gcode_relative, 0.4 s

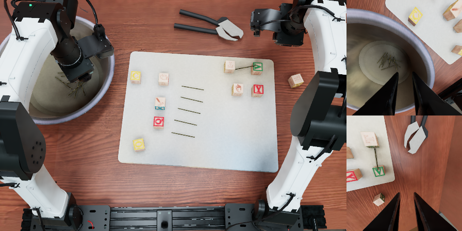R 488 -317 135, 31 -4 -95, 94 -12 32, 25. L 364 220 141, 2 -5 -100, -84 -54 1, 27. Camera 16 -7 856, 31 -1 -95, -1 -100 1

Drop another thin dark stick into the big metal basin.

T1 G91 G1 X0.0 Y0.0 Z0.0 A0.0 B0.0 C0.0 S26.8
T2 G91 G1 X-27.9 Y-50.4 Z6.6 A0.7 B1.7 C-8.3 S27.5
